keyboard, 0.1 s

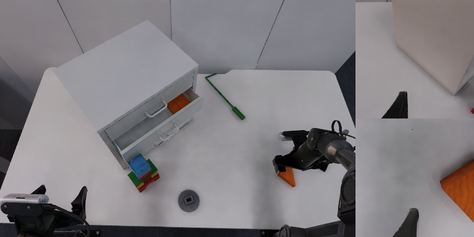R 386 806 245, 0 100 -4, 100 0 8, 85. L -289 599 122, 4 51 86, 100 -1 -3, 99. Camera 892, -1 88 48, 100 1 0

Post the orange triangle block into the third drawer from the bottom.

R> d1 f3 s1 e1
